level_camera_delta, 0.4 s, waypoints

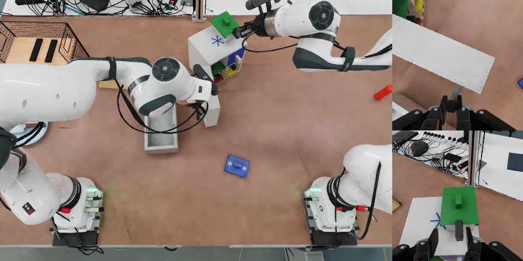R 175 706 677, -41 70 58, 83 3 55, 44. L 5 838 409, 24 96 17, 57 0 -82, 18. Camera 1044, 0 94 34, 100 0 0

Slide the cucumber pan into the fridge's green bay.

R502500512499500495499 L500500502501499499482
